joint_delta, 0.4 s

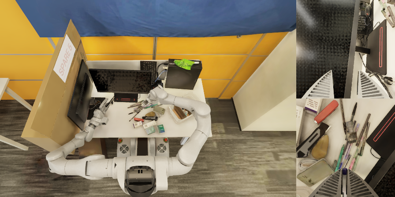R joints 4 -40 -104 -103 -3 -28 60, 589 -81 137, 29 9 -95, 76 58 28, 9. L joints 74 77 59 -96 15 -6 40, 592 287 148, 92 -39 -7, -14 -13 -98, 53. Camera -130 -25 1473, 49 -2 -87, -3 -100 1

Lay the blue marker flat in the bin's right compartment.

R585415458501473755538494 L500500500500500500500501
